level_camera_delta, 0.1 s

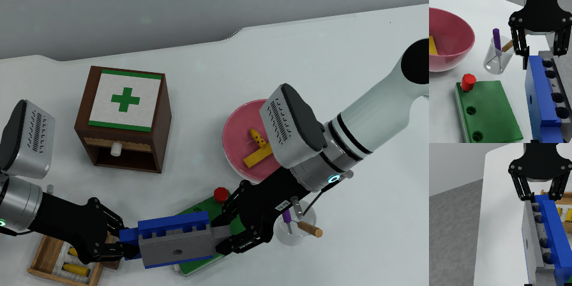R 14 665 186, -67 65 -35, -16 34 93, 33. L -115 671 175, 74 66 -12, 16 -35 -92, 19. Camera 806, 0 90 43, 100 0 0

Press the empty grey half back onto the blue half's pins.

R517484507500499500499 L500500501500500500481
